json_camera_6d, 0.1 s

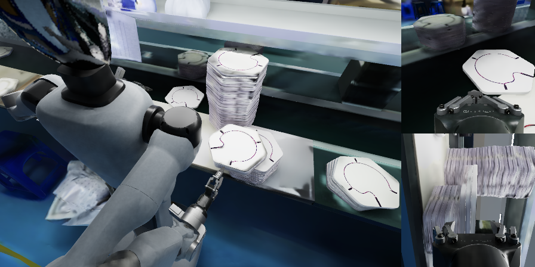R 87 162 773, 52 -60 60, 0 -70 -71, 72. L -316 -283 1230, 66 -2 75, 62 59 -52, 0. Camera 833, 0 -66 -75
{"right": {"position": [0.087, 0.162, 0.773], "rotation": [-0.852, -0.374, 0.367, 0.002, -0.703, -0.711], "gripper": 0.072}, "left": {"position": [-0.316, -0.283, 1.230], "rotation": [0.433, -0.809, -0.399, 0.618, 0.588, -0.522], "gripper": 0.000}}

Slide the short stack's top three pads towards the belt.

{"right": {"position": [0.079, 0.149, 0.798], "rotation": [-0.820, -0.431, 0.375, -0.001, -0.656, -0.755], "gripper": 0.071}, "left": {"position": [-0.316, -0.282, 1.230], "rotation": [0.433, -0.809, -0.398, 0.618, 0.588, -0.522], "gripper": 0.000}}
